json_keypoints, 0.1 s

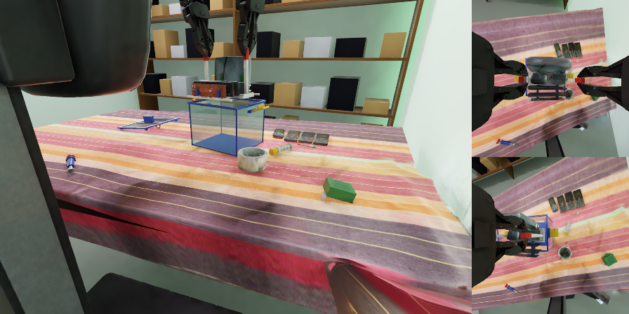R 478 -179 338, 3 10 -99, -95 31 0, 16. L 532 -16 335, -10 -29 -95, -95 32 0, 16. Camera -361 -415 321, 88 28 -38, 31 -95 0
{"right": {"points": [474.3, -191.1, 457.7, 495.4, -184.8, 338.4, 461.2, -173.5, 338.4]}, "left": {"points": [544.2, 19.7, 449.1, 515.3, -9.8, 335.0, 549.4, -21.2, 334.9]}}

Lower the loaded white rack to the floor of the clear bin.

{"right": {"points": [482.3, -192.8, 459.7, 495.7, -183.9, 340.3, 476.6, -177.8, 340.3]}, "left": {"points": [550.1, 17.5, 452.9, 529.1, -14.7, 338.8, 548.1, -20.9, 338.8]}}
